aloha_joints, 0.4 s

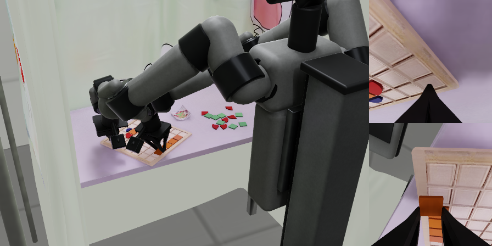R joints -49 -26 -89 -50 -27 51 -79, 393 158 28, 1 -26 -97, 90 43 -10, 24. L joints -36 37 -37 -71 -115 -53 -12, 539 274 18, 36 -3 -93, 9 100 0, 0. Camera -724 656 867, 76 -40 -52, -46 -89 0
[-0.632, 0.650, -0.649, -1.240, -1.999, -0.917, -0.214, 0.00, -0.858, -0.459, -1.557, -0.874, -0.478, 0.883, -1.371, 0.27]

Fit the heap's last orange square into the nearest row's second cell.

[-0.634, 0.644, -0.649, -1.228, -2.004, -0.925, -0.209, 0.00, -0.855, -0.468, -1.553, -0.859, -0.483, 0.870, -1.370, 0.20]
